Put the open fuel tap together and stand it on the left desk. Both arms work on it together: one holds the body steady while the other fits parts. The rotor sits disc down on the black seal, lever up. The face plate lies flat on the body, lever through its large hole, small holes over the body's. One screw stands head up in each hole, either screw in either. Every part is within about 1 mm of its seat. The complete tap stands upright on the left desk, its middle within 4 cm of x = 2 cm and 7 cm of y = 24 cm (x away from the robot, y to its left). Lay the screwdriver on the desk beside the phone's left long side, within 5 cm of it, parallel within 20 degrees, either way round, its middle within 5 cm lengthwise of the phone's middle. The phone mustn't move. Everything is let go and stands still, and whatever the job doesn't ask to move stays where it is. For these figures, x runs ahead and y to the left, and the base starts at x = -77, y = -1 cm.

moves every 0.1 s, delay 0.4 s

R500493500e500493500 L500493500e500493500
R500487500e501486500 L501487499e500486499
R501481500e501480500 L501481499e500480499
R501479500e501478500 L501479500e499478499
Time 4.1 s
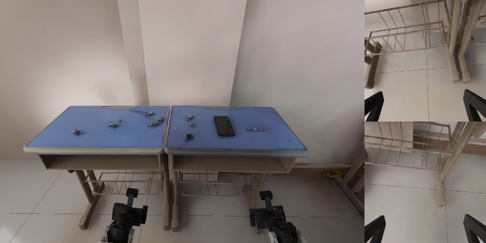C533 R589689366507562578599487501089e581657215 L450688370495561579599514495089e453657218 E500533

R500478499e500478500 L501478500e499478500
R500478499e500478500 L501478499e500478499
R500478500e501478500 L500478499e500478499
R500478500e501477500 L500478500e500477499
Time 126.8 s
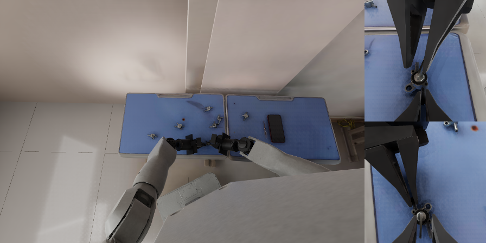C570 R532738305434571524526492596017e625632228 L527743303589545509506509401006e463642222 E474570

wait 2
R505490498
R509481496
R520479491499497500500
R531481491498496498500
R529486493498496498500
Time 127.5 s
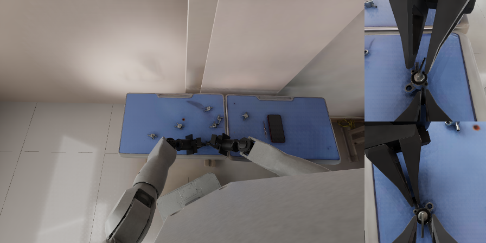C570 R532738304434572523525492596017e626632227 L527743303589545509506509401006e463642222 E474570

R531494497497491495524
R532500498495485493524e517486520
R534500504495483492514e515487526
R535499510497484492500
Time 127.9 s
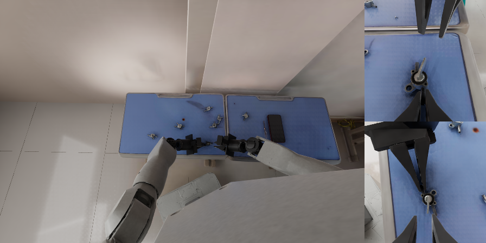C570 R542731300435574518520494598017e635625228 L527743303589545509506509401006e463642222 E474570

R536500509498483492500
R536501507498482491500
R534501505497482491500
R533500507498483491500
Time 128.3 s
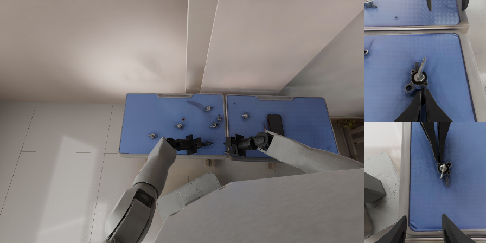C570 R552731296439579499500501600040e641620233 L527743303589545509506509401006e463642222 E474570

R532500508500483492500e504491519
R532500506500483492500e503492516
R531501504500483491500
R528501502500483492500
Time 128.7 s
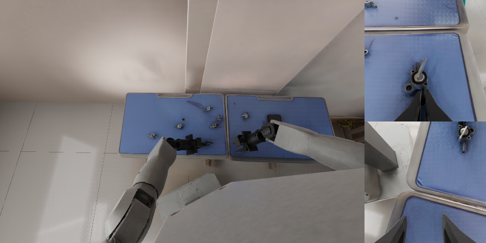C570 R568733297455587479472509596040e647614246 L527743303589545509506509401006e463642222 E474570

R517499506501490495500
R515499508501492496500
R515500504501491496500
R515500503500491496500
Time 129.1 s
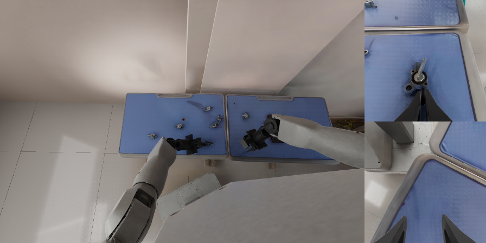C570 R579734296470591470453514587040e648612251 L527743303589545509506509401006e463642222 E474570

R510499503500494497500
R507501504501496499500
R505502504501497499500
R506503503500497499500
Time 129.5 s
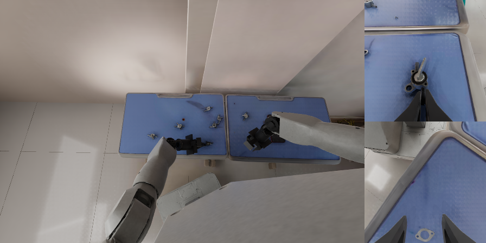C570 R587735297482593467442517579040e649610255 L527743303589545509506509401006e463642222 E474570

R503502503
R500502504501498501500
R499503503502497502500
R500504503502496503500
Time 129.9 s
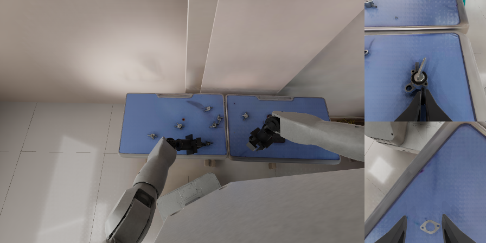C570 R590736297486593466438519576040e649609257 L527743303589545509506509401006e463642222 E474570

R500505503502496503500
R499503503
R498500503
R497499502
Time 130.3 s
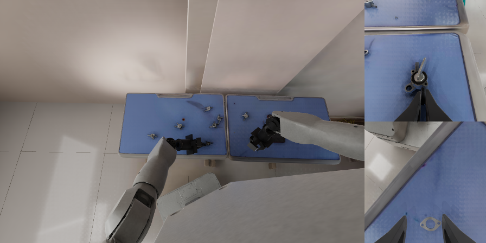C570 R591737298486593467434516574040e649609257 L527743303589545509506509401006e463642222 E474570

R497499502
R498499501
hold
hold
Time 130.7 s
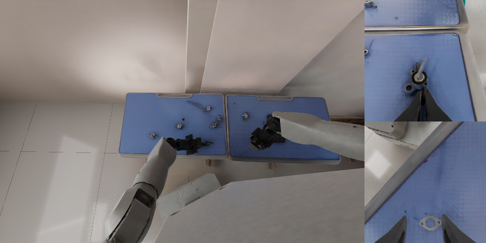C570 R592738299486594468433515573040e648610257 L527743303589545509506509401006e463642222 E474570

hold
R501502502501498501500
R502504503502496502500
R503504502501497501500
R503504501501497501500
R502505502502495502500
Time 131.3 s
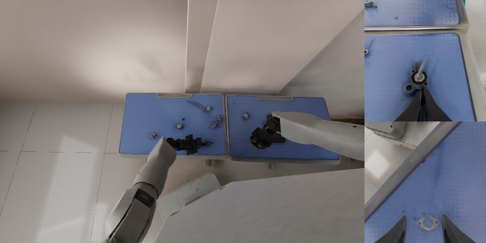C570 R592738299486594468432514572040e648610258 L527743303589545509506509401006e463642222 E474570

R502504501501496501500
R501503501500498501500
R500502501501498501500
R501502501
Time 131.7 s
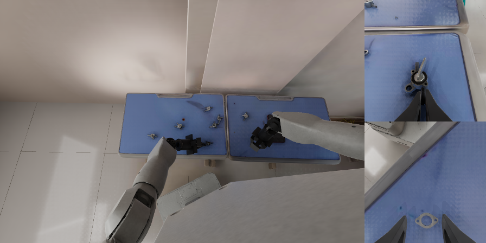C570 R593740300485594470427510568040e648610258 L527743303589545509506509401006e463642222 E474570

R501502499501498501500
hold
hold
hold
